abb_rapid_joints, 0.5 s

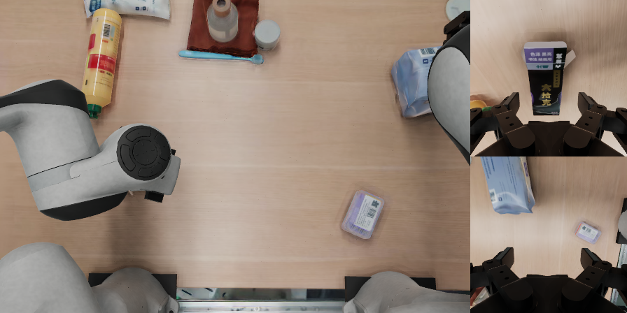R joints 0 -40 0 -153 1 113 44, 335 -244 308, 0 1 -100, -100 -2 0, 85. L joints -60 -34 70 -175 86 126 -11, 259 289 70, 9 40 -91, -98 22 0, 75. Camera 121 37 900, 19 2 -98, 1 -100 -1
T_ROB_R: MoveAbsJ [0.2,-39.6,0.2,-153.0,0.9,113.2,44.0], vmax, fine, tool0;
T_ROB_R: g_MoveTo 85.0;
T_ROB_L: MoveAbsJ [-59.9,-34.0,69.8,-175.5,86.1,125.8,-11.0], vmax, fine, tool0;
T_ROB_L: g_MoveTo 74.9;

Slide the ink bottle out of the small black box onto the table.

T_ROB_L: MoveAbsJ [-72.6,-22.5,86.2,-172.3,94.9,136.3,-18.0], vmax, fine, tool0;
T_ROB_L: g_MoveTo 75.0;
